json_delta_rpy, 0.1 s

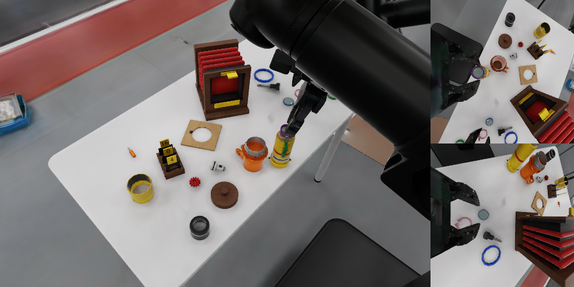R 471 -270 53, 25 43 -87, 87 -50 0, 55. L 341 -12 156, 22 11 -97, 43 -90 -1, 46. Camera 73 535 789, 45 -44 -77, -70 -71 0

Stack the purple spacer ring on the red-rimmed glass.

{"right": {"grip": 0.60}, "left": {"grip": 0.59}}
